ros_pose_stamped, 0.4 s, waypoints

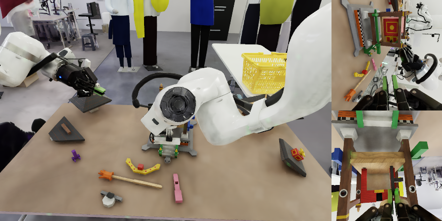R 472 26 190, 82 9 -57, -10 99 0, 6. L 508 276 229, -22 -90 -37, 6 -39 92, 12. Camera -101 18 577, 82 1 -57, 3 -100 2
right_pose: {position: {x: 0.4723, y: 0.0262, z: 0.1898}, orientation: {x: -0.044, y: 0.885, z: 0.026, w: 0.462}}
right_gripper: {position: 0.0057}
left_pose: {position: {x: 0.5083, y: 0.2761, z: 0.2291}, orientation: {x: 0.825, y: -0.038, z: -0.110, w: 0.553}}
left_gripper: {position: 0.0121}

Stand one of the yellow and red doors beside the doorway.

right_pose: {position: {x: 0.4728, y: 0.0260, z: 0.1835}, orientation: {x: -0.043, y: 0.885, z: 0.025, w: 0.463}}
right_gripper: {position: 0.0000}
left_pose: {position: {x: 0.5083, y: 0.2760, z: 0.2290}, orientation: {x: 0.825, y: -0.038, z: -0.110, w: 0.552}}
left_gripper: {position: 0.0124}
